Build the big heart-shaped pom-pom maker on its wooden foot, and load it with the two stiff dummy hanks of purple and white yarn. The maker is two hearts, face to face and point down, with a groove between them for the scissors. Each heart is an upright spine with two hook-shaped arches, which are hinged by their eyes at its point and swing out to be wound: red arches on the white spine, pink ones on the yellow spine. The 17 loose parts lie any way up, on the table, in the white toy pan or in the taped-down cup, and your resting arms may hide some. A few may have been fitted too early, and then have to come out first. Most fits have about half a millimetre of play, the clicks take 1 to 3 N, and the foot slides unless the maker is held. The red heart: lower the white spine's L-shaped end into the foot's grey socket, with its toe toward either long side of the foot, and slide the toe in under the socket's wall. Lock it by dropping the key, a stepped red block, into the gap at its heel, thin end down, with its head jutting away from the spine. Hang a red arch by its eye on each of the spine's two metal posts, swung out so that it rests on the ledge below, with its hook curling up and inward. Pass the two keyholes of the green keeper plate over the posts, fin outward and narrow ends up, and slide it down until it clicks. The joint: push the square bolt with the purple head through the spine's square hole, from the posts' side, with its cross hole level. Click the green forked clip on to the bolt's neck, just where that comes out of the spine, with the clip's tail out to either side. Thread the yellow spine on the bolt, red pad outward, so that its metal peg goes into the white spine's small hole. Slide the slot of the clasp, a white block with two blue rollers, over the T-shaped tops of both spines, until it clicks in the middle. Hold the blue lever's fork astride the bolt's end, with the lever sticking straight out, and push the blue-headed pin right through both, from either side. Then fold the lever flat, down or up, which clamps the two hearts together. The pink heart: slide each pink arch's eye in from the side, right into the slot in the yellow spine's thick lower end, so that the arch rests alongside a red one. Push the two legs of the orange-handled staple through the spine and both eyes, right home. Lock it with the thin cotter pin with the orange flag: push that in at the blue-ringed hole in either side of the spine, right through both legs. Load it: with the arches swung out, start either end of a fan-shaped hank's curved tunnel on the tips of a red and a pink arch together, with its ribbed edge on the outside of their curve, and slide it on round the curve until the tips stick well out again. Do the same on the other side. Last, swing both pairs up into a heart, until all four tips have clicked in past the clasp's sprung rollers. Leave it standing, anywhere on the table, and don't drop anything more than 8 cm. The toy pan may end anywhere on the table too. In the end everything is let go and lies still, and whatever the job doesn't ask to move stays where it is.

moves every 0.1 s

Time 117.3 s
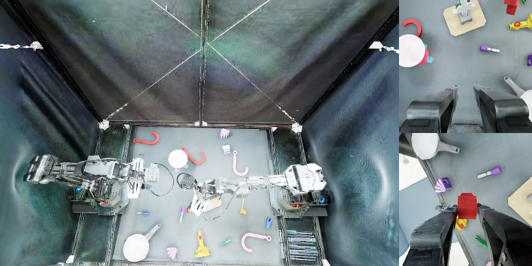C564 R495753283455587479541541581023 L454736305540592500501499600018

R503516510513484491490 L501507497
R504516511512484491490 L500507497
R504515512511484491490 L500508498
R504514513510484490490 L501507498
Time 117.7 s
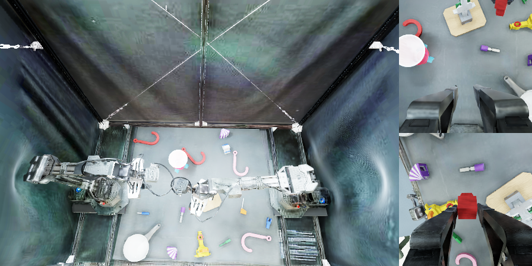C564 R497759287468594485527524593023 L454736305540592500501499600018

R505513513510485489490 L500507497
R506512513510485489490 L500507497
R507512514509484489490 L501507497
R507510515508484489490 L500507497
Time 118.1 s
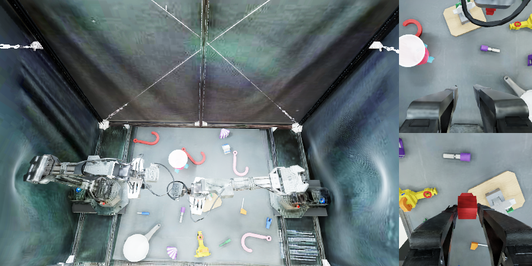C564 R500764292484598491509510599023 L454736305540592500501499600018

R508510515508484488490 L500507497
R509508515507484488490 L500507497
R509507514507484487490 L500507497
R510507514506485486490 L500507498
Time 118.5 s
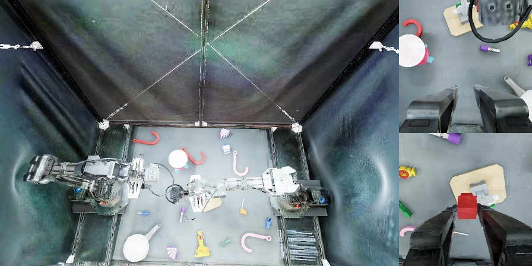C564 R503768297500600499489501599023 L454736305540592500501499600018

R510507515505485486490 L501507497
R510505516505485486490 L500507497
R511504516504485486490 L500507497
R512507513503487487490 L500507497
